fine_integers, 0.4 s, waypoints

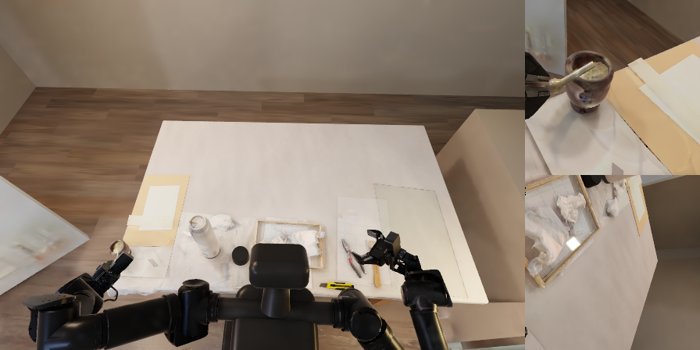R 286 -315 219, 57 71 -42, 78 -63 -1, 107. L 176 664 124, 59 34 -73, -39 -68 -62, 9. Camera -113 18 1270, 55 4 -83, 5 -100 -1
28619,-31463,21873,-20927,-9923,-13304,10660,17623,66407,12435,-23819,7891,-6562,869

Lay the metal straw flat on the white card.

28618,-31447,21876,-20920,-9917,-13304,10660,18539,63361,7063,-21851,14895,-2626,0
